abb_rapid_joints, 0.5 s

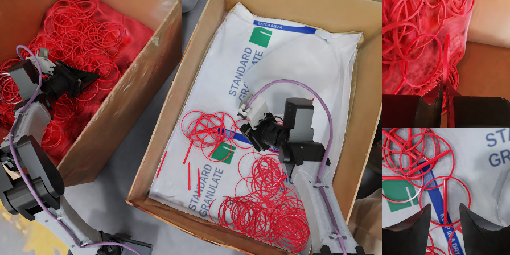R joints 13 110 75 -25 -34 -42, 411 -64 234, 29 63 -72, 90 -43 -2, 37. L joints 37 130 82 -2 44 -39, 475 414 188, 78 -29 -55, 44 -35 82, 3. Camera 231 57 1097, 17 4 -98, 23 -97 0
T_ROB_R: MoveAbsJ [12.5,109.9,75.2,-25.3,-33.5,-42.3], vmax, fine, tool0;
T_ROB_R: g_MoveTo 36.7;
T_ROB_L: MoveAbsJ [36.7,130.4,81.7,-1.8,44.5,-39.4], vmax, fine, tool0;
T_ROB_L: g_MoveTo 3.3;

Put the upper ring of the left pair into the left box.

T_ROB_R: MoveAbsJ [12.4,110.4,74.8,-24.8,-33.9,-42.7], vmax, fine, tool0;
T_ROB_L: MoveAbsJ [36.7,131.2,81.1,-1.8,44.0,-39.4], vmax, fine, tool0;
T_ROB_L: g_MoveTo 0.0;
